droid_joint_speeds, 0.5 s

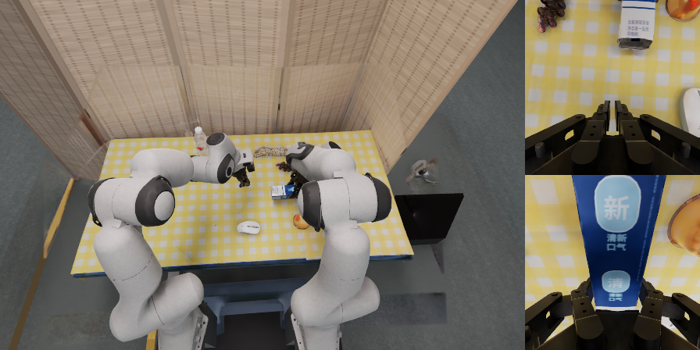R joints 9 18 -10 -129 44 136 7, 513 -193 82, -4 43 -90, -100 -4 2, 52. L joints 25 25 -45 -126 0 151 22, 536 7 124, 2 -32 -95, -99 -10 1, 8. Camera -147 -16 1242, 54 -4 -84, -3 -100 2

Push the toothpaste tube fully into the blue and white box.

[-0.04, 0.10, 0.04, 0.02, 0.08, 0.05, -0.09, 0.39, 0.10, -0.07, -0.05, -0.03, -0.08, -0.04, 0.10, 0.91]
